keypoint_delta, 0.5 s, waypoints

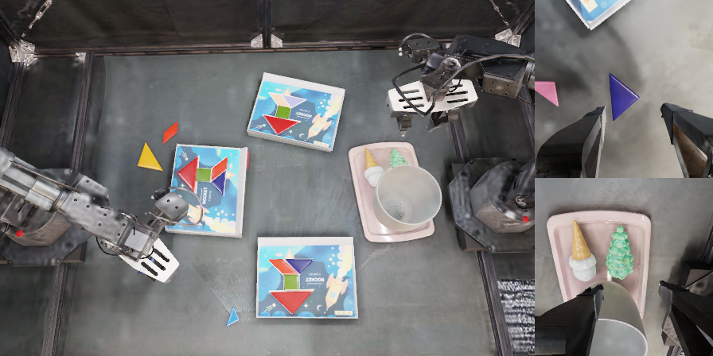R 294 774 414, 2 100 -2, 99 -2 12, 45. L -222 880 169, 2 100 -1, 80 -2 -59, 48. Camera 918, 0 93 37, 100 0 0

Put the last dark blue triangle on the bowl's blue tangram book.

R500500500496501499505500500 L495512500495503501488498507
